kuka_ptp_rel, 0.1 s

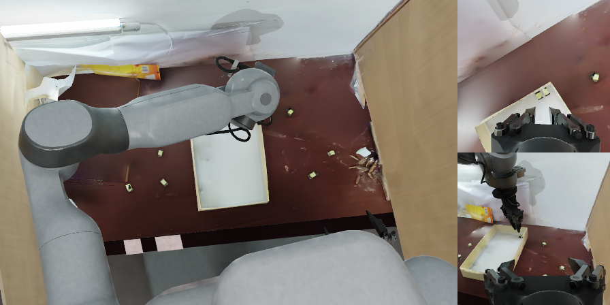R joints 9 -70 -146 140 6 29 10, 125 -219 222, 85 13 -51, 14 -99 -2, 89. L joints -15 -85 81 -82 -136 39 -60, 422 -89 68, 18 -1 -98, -62 -78 -10, 24. Camera 123 16 1340, 16 -4 -99, -23 -97 0

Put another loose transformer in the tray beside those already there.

L: PTP_REL {A1 -4.00, A2 -0.66, A3 4.59, A4 -1.58, A5 1.29, A6 0.25, A7 6.01}
